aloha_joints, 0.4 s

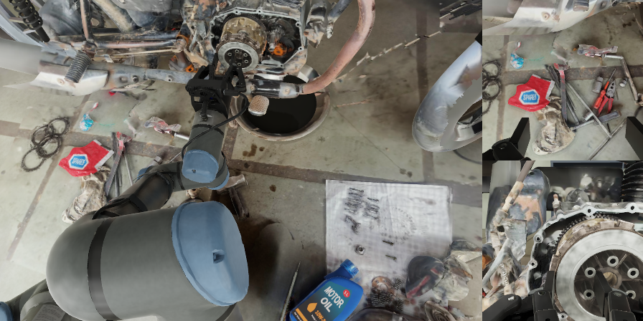R joints -68 -121 -113 53 73 -1, 732 -139 415, 100 10 0, 10 -100 -1, 39. L joints -44 -53 -110 -84 71 41, 372 282 528, 50 4 -86, 1 -100 -4, 88. Camera 249 -377 971, 36 21 -91, 25 -96 -12
[-0.777, -0.919, -1.918, -1.458, 1.237, 0.712, 1.00, -1.178, -2.104, -1.966, 0.933, 1.272, -0.014, 0.44]

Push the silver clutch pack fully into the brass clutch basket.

[-0.777, -0.919, -1.918, -1.458, 1.237, 0.712, 1.00, -1.194, -2.137, -1.904, 0.902, 1.287, -0.014, 0.00]
